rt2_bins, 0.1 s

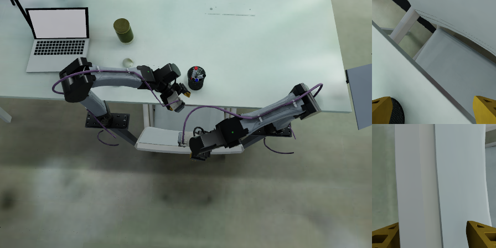R -142 -24 176, -7 48 -87, 99 -5 -11, 50. L 87 36 93, -18 -58 -79, -60 70 -38, 70. Camera -273 -3 1028, 26 1 -97, 5 -100 0

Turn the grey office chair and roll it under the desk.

0 136 128 128 128 128 129 126 133 136 136 132 131 137 63
